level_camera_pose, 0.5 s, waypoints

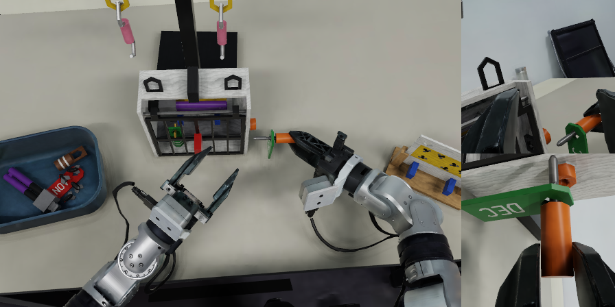R 106 620 305, -74 17 66, 1 -97 26, 17. L -15 539 227, 66 -30 68, 75 25 -62, 43. Camera 709, 0 91 41, 100 0 0
R527655326426517566501403526017 L496635307566470568575525438043

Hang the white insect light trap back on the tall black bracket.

R526655326426517565501403525000 L492632315536482592593513466044
